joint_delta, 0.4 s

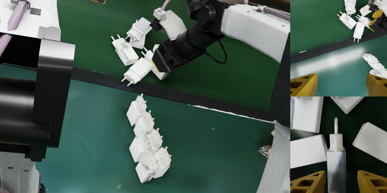R joints 19 119 88 -41 -8 -26, 429 -37 48, 24 24 -94, 72 -70 1, 36. L joints 6 89 101 -81 20 17, 328 187 278, 37 -29 -88, -29 -94 19, 55. Camera -173 159 704, 58 -18 -79, 6 -96 27

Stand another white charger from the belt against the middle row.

R501506473514499507501 L500500500500500500501
